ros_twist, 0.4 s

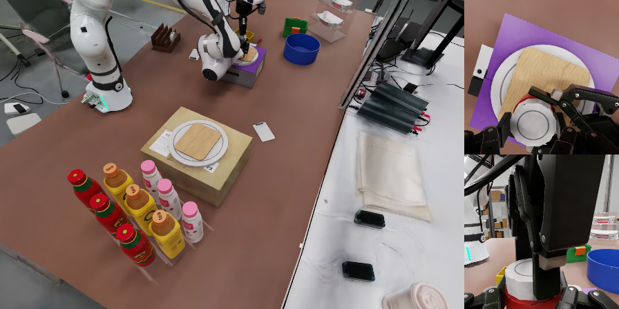R 389 11 173, -3 100 0, 100 3 0, 58. L 390 0 195, 0 0 -100, 45 -89 -1, 53. Camera 846 -1122 841, -22 55 -80, 90 44 6

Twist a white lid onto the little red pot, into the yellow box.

right_twist: {linear: {x: 0.000, y: 0.000, z: 0.000}, angular: {x: -0.01, y: 0.00, z: 0.01}}
right_gripper: {position: 0.017}
left_twist: {linear: {x: 0.000, y: -0.001, z: -0.018}, angular: {x: 0.00, y: 0.00, z: 0.00}}
left_gripper: {position: 0.014}
